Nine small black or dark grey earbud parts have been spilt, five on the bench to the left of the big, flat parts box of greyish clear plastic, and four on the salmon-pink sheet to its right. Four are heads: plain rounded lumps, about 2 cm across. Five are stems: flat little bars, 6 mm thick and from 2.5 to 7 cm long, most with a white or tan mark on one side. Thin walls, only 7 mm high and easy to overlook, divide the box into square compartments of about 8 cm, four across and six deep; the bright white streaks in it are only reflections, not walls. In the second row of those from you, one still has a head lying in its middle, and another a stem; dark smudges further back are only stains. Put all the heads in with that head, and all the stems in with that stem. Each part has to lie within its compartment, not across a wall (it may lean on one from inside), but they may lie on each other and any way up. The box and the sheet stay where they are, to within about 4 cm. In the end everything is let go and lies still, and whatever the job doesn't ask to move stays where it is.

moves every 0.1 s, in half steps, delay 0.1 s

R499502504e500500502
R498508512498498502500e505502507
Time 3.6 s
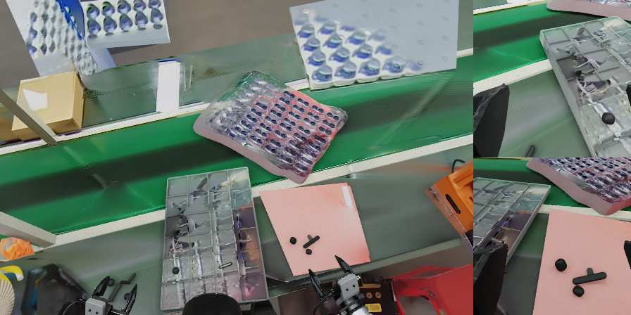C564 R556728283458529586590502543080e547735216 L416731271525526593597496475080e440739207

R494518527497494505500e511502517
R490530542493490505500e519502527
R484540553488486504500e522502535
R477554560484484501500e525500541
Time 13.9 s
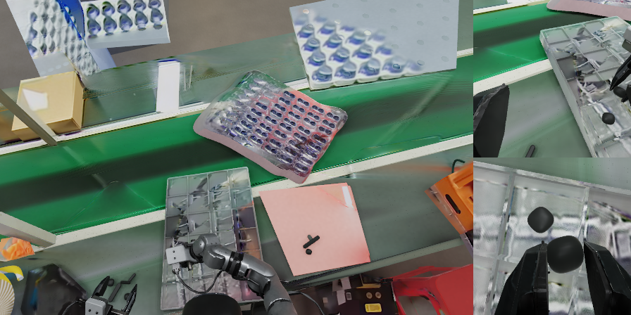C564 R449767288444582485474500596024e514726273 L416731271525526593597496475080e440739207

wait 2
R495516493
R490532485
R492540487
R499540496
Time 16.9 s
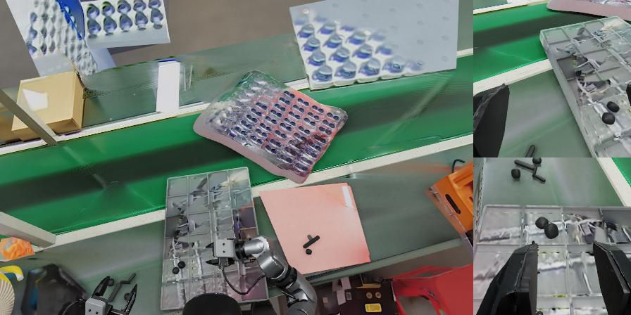C564 R472742290412548495493496600037e542734261 L416731271525526593597496475080e440739207

hold
hold
R518514513497508496500e509500493
R568546546490530487500e528500475
R644590578482558475500e555498451
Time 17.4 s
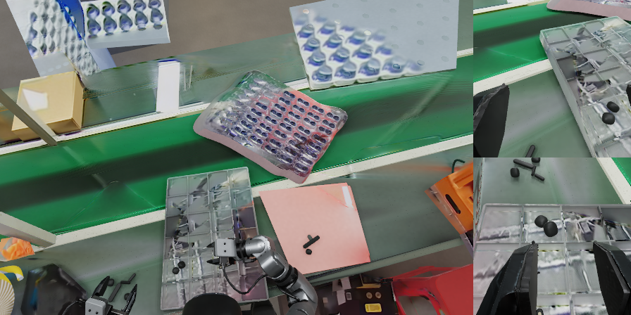C564 R476745292413550499498499600037e546733258 L416731271525526593597496475080e440739207

R727622590475580459500e574488430
R795628571473592447500e582472418
R709578540484562464500e552478447
R720558510488558459500e548470448
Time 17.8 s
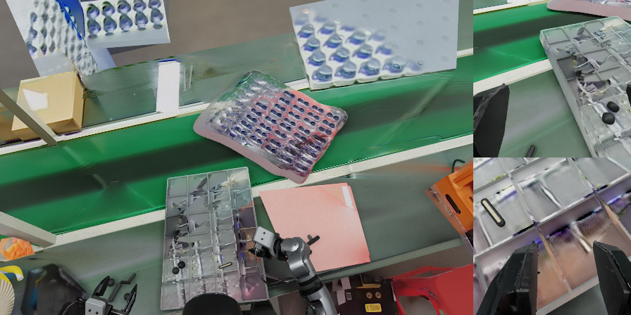C564 R518766303436572525545510589037e557730247 L416731271525526593597496475080e440739207

R739544485487556456500e548460446
R766538464482560448500e551450441
R686508473492540463500e531464465
R595498487497520480500e514482484
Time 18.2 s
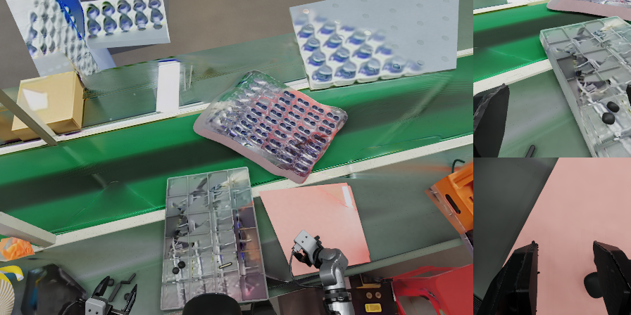C564 R554772298463587532570504571037e564725240 L416731271525526593597496475080e440739207

R540496496500508490500
R518498499501504494500
R516498498
R514500498
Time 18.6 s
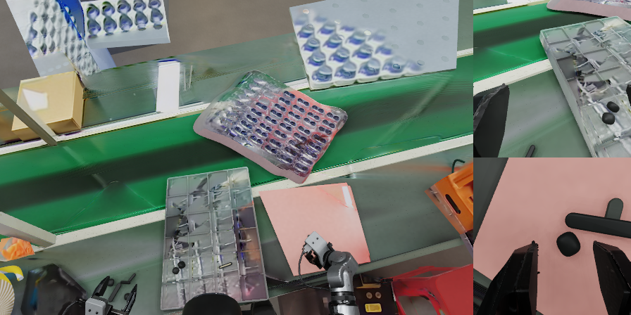C564 R557772298465588534572502569037e565723238 L416731271525526593597496475080e440739207

R514502496
R510500498
R508500499
hold
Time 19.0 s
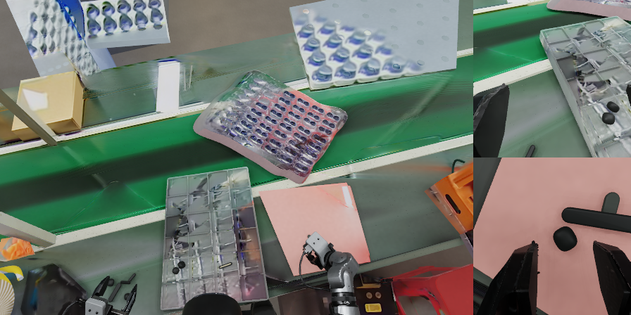C564 R558772298467588534573501569037e565723238 L416731271525526593597496475080e440739207

hold
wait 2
R495514507498498500500
R490528514
R487540510
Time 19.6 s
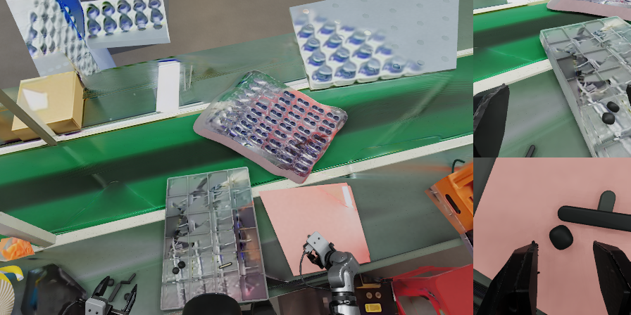C564 R559773299468588534573500568037e565724239 L416731271525526593597496475080e440739207

R490544500
R495534497
R494524501
R494514501500496500463
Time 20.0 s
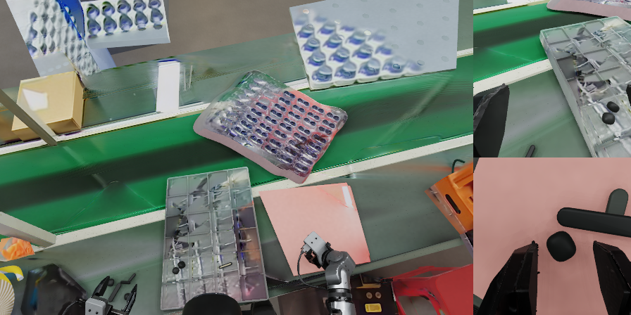C564 R559779299468589533573501568037e563726240 L416731271525526593597496475080e440739207

R492508501500496502463
R492504499500498502478
R492502499500498502485
R492502499500498502485
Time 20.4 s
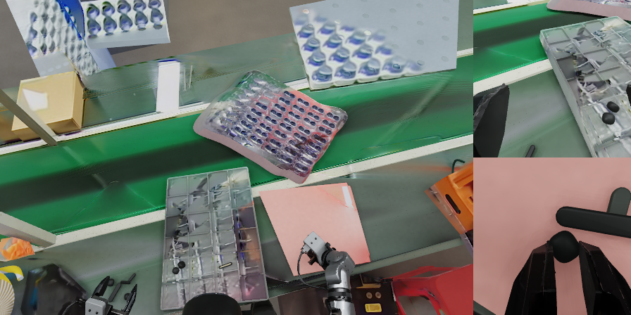C564 R559779299468589533572500569016e563726240 L416731271525526593597496475080e440739207

R492502499500498502485
R494466499501492496490
R494430499503486491490
R469408509505478483490
R439404522509472478490
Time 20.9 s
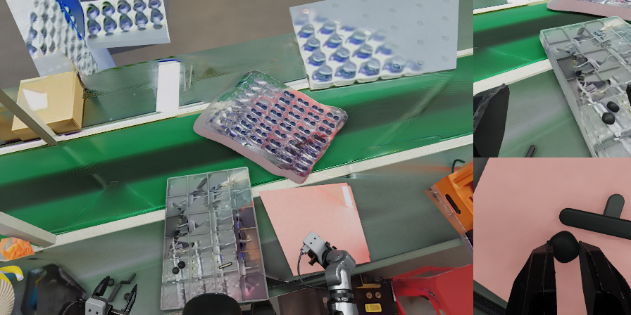C564 R558773299470590532568496573016e565723241 L416731271525526593597496475080e440739207

R409410525506468475490
R402416522506466471490
R438452508501480480490
R477486496498492490490
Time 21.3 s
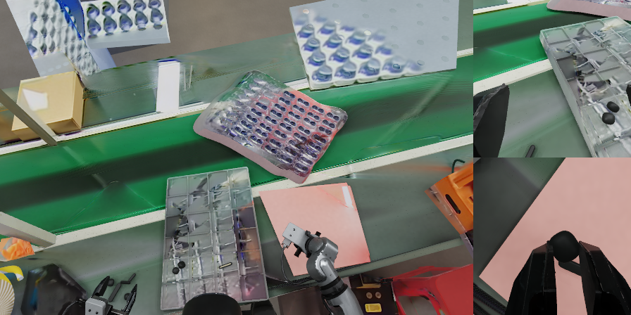C564 R541755305477592532549482586016e567718248 L416731271525526593597496475080e440739207

R503506491
R506498501
R505496503
R505496505
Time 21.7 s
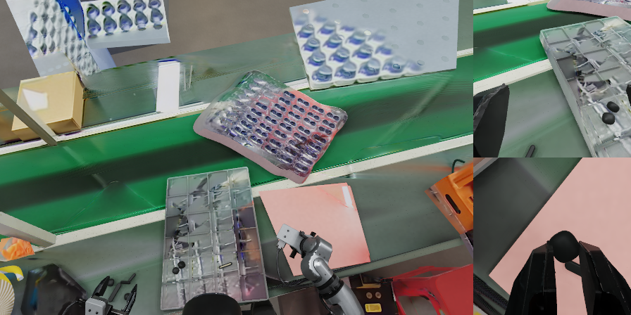C564 R541757303477593530549484586016e567717250 L416731271525526593597496475080e440739207

R505496505
R503496504
R503498504
hold
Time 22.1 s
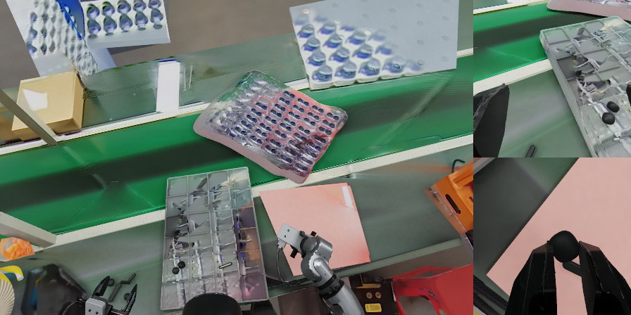C564 R541756303478593531549483586016e567717250 L416731271525526593597496475080e440739207

hold
hold
hold
R492504501498500502490e497502505
R466516503497496509490e490512512
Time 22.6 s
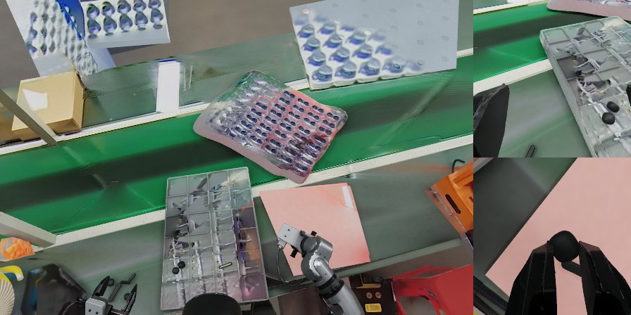C564 R542756304478592531549483585016e566717250 L416731271525526593597496475080e440739207

R428536505495490519490e477528522
R383556500491484530490e462542530
R343562494488476536490e448548541
R309558484488468538490e435548549
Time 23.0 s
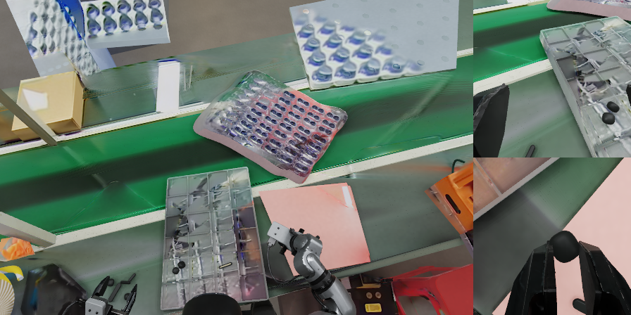C564 R528761306466589530546488588016e561721254 L416731271525526593597496475080e440739207

R284550465488462536490e421542553
R271538445487456534490e409536555
R269526423489452530490e401526554
R282516405492452524490e398514548
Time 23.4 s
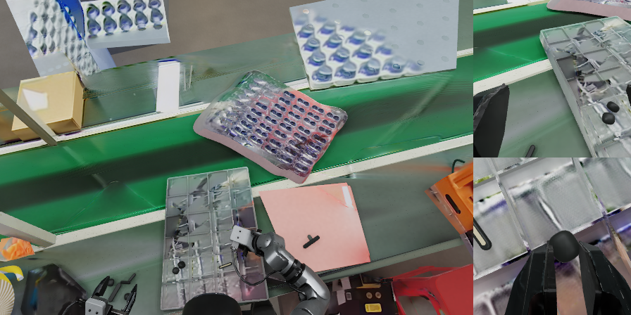C564 R486767302440578514524501597016e545729265 L416731271525526593597496475080e440739207

R307508393497454517490e401504540
R338504386498456511490e408498531
R374502392499462506490e420494521
R411502411501470504490e437492514
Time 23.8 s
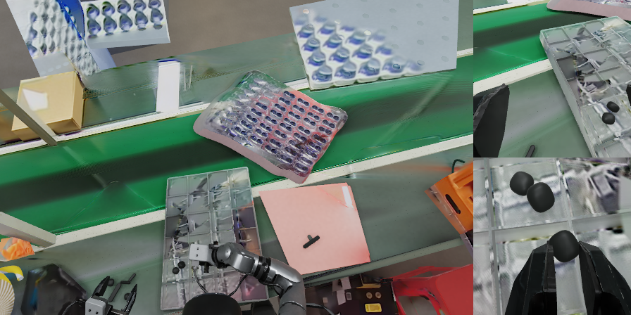C564 R459767289432573501502500600016e531729271 L416731271525526593597496475080e440739207

R445504434500478502490e460494506
R473504458498488500490e480498501
R486500474496492501490
R489496480496494503490
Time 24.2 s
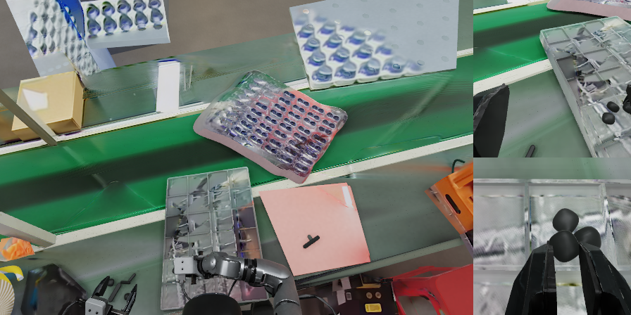C564 R451768281432573496493499600016e525728273 L416731271525526593597496475080e440739207

R491496481496494503490
R491496481496494503490
R491496481496494503490
R494496485
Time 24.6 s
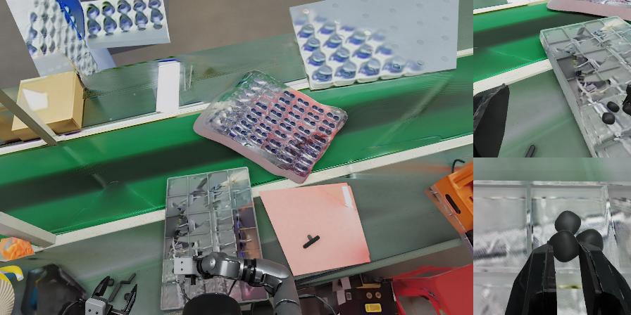C564 R450768280432573495492499600016e524728273 L416731271525526593597496475080e440739207

R494496491
R497498494
R497498496
hold
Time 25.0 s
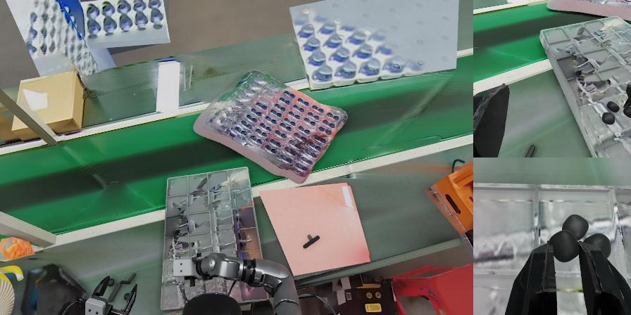C564 R450768279431572493490500600016e524728273 L416731271525526593597496475080e440739207

hold
hold
hold
R500516498
R497530494
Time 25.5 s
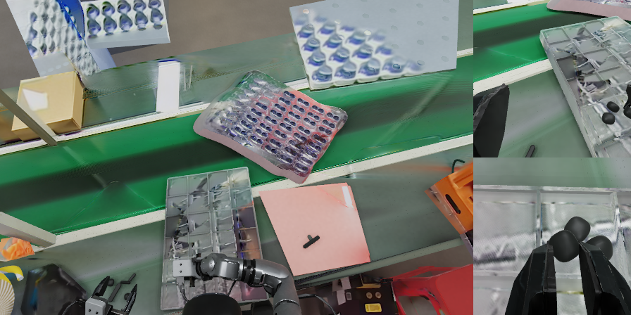C564 R450768279431572493490500600016e524729272 L416731271525526593597496475080e440739207

R497538496
R500536502
R503526506
R501518504
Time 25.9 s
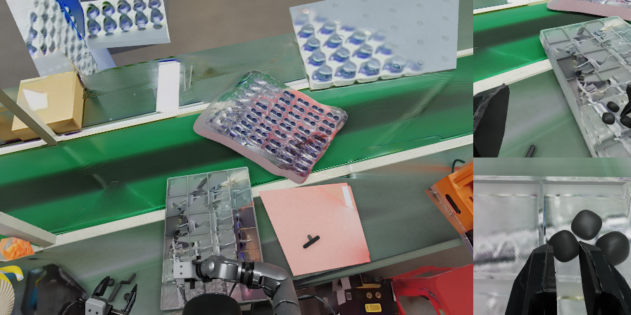C564 R449773278431572493490501600016e524730271 L416731271525526593597496475080e440739207

R500510502502500500514
R502506500502500498509
R502504500502500498507
hold
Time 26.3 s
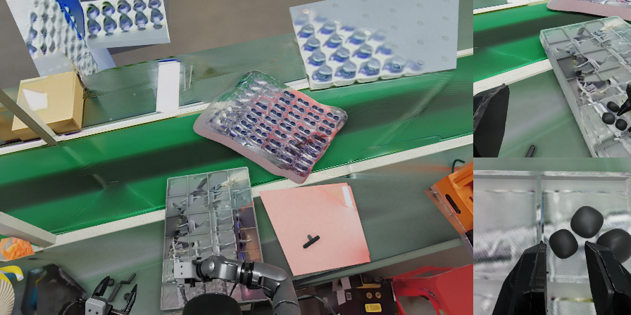C564 R449774278431572493490501600025e523730271 L416731271525526593597496475080e440739207

hold
hold
R502466502505506503500
R500428502509512509500
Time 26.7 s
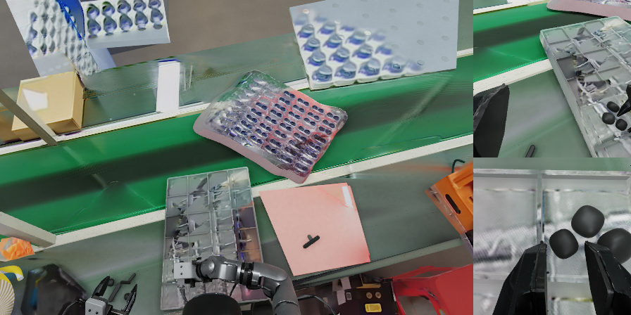C564 R449774278432573494490500600025e524731270 L416731271525526593597496475080e440739207

R506404499515522516508
R513404494518526522508
R514438496512520514505
R508466501507510507500
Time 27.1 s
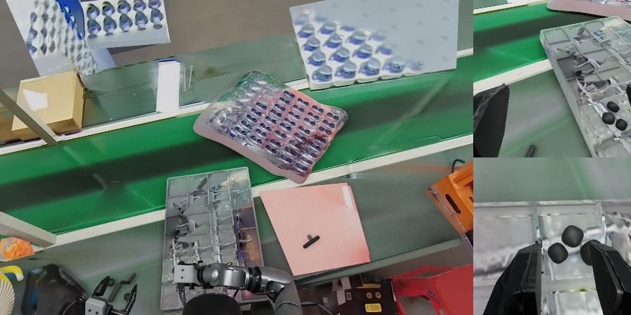C564 R451759277425565510504489599033e526732269 L416731271525526593597496475080e440739207

R503490504
hold
hold
hold
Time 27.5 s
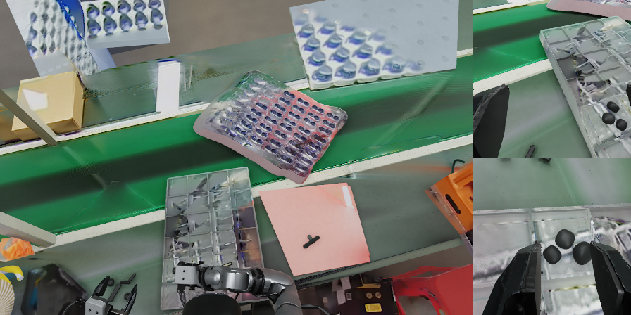C564 R451758278425565512505488599033e527733268 L416731271525526593597496475080e440739207

hold
R500500502498502502500e504500499
R504500510499508506500e512502496
R510500523496516511500e521504493
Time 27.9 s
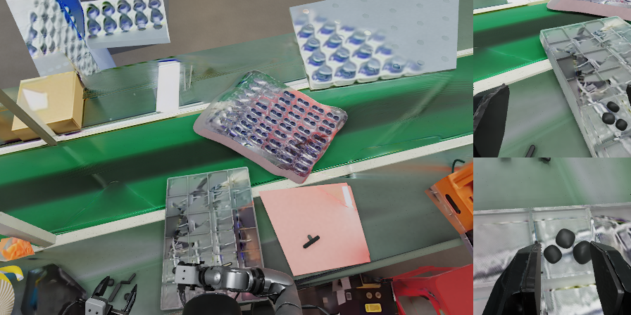C564 R451758278425564513507489599033e528733267 L416731271525526593597496475080e440739207

R516498540494528515500e531506489
R525496557491540520500e536506486
R540496571489552522500e546504483
R558496584488564524500e551502478
